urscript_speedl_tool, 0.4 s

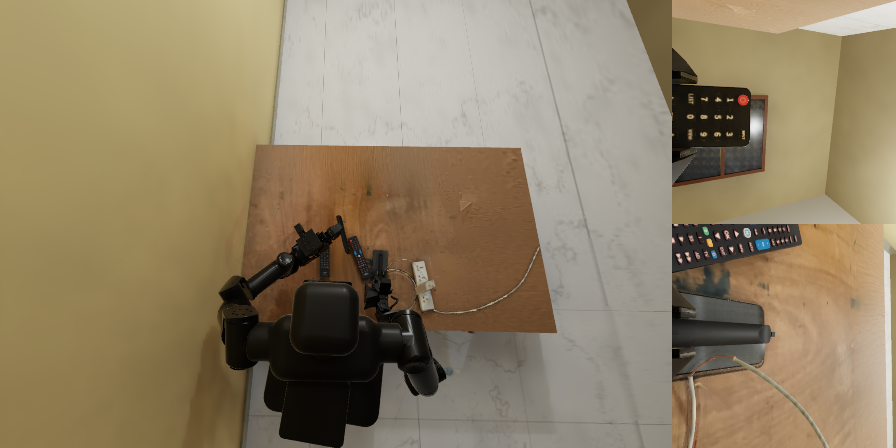R 212 1463 198, 8 55 83, 100 0 -9, 19. L 10 1252 376, 81 -17 56, -17 -98 -4, 44. Camera 1509, 0 95 30, 100 1 0

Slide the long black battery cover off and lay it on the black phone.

speedl(in_tool([-0.024, 0.000, 0.017, 0.00, 0.00, 0.00]), a=5) # right
rq_move(237) # right
speedl(in_tool([0.000, -0.002, -0.001, 0.01, 0.00, 0.00]), a=5) # left
rq_move(195) # left
